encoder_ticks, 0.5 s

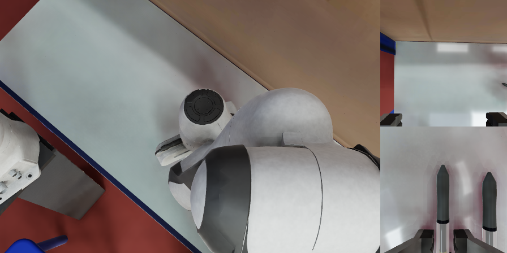R joints 22 27 15 -147 -43 170 58, 286 -15 11, -1 0 -100, 91 -42 -1, 19. L joints 1 -38 1 -158 0 121 45, 335 319 312, 1 0 -100, 2 -100 0, 78. Camera 77 -161 1063, 21 17 -96, 64 -77 0
2304,2352,2216,373,1563,3987,2704,19,2059,1618,2056,247,2051,3426,2560,78

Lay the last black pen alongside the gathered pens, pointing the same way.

2233,2282,2311,331,1617,3952,2673,21,2059,1618,2056,247,2051,3426,2560,78
